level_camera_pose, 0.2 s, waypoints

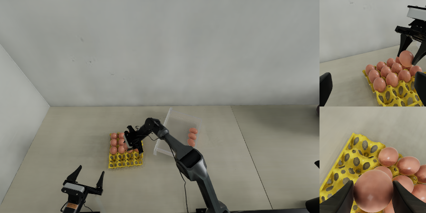R -154 833 388, -63 76 -17, -47 -20 86, 43. L -287 753 223, 18 12 98, 97 13 -19, 98. Camera 968, 2 78 63, 100 -3 0
R461708347437576483453480586043 L428688306518512598597513481098

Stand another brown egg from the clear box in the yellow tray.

R451708342430568479455481587039 L428688306518512598597513481099
